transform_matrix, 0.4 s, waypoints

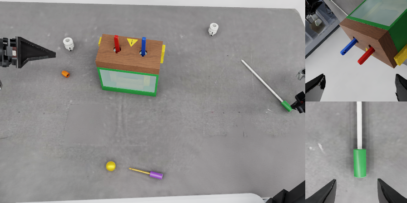R 321 -481 60, 19 13 -97, 49 -87 -2, 39. L 369 204 235, 22 -87 -43, 56 48 -68, 70. Camera 1 4 704, 46 -7 -89, -4 -100 5
right matrix: 0.852 0.485 0.194 0.321 0.469 -0.874 0.127 -0.481 0.232 -0.017 -0.973 0.060; gripper: 0.039
left matrix: -0.800 0.556 0.224 0.369 0.086 0.477 -0.875 0.204 -0.593 -0.681 -0.429 0.235; gripper: 0.070

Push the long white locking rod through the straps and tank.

right matrix: 0.851 0.486 0.198 0.334 0.471 -0.874 0.120 -0.479 0.232 -0.009 -0.973 0.013; gripper: 0.038
left matrix: -0.799 0.558 0.224 0.370 0.087 0.477 -0.875 0.203 -0.595 -0.680 -0.429 0.236
